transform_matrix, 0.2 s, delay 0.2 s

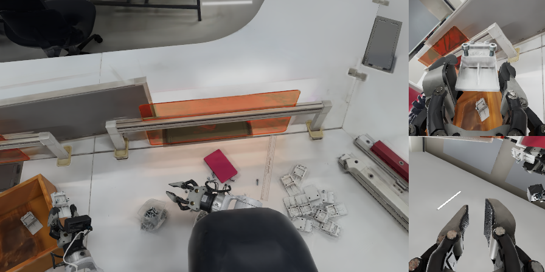R 426 128 305, 46 88 -8, -86 42 -29, 19. L 407 473 267, 93 35 8, 32 -71 -63, 48. Camera 59 38 1257, 50 -3 -87, -10 -99 -2
right matrix: 0.219 -0.860 0.461 0.426 -0.201 0.423 0.884 0.128 -0.955 -0.286 -0.080 0.305; gripper: 0.019
left matrix: 0.164 0.318 0.934 0.407 -0.609 -0.712 0.349 0.473 0.776 -0.626 0.077 0.267; gripper: 0.048

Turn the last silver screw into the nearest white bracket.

right matrix: 0.219 -0.859 0.462 0.426 -0.201 0.424 0.883 0.128 -0.955 -0.286 -0.080 0.306
left matrix: 0.270 0.396 0.878 0.402 -0.446 -0.756 0.479 0.531 0.853 -0.521 -0.028 0.264; gripper: 0.004
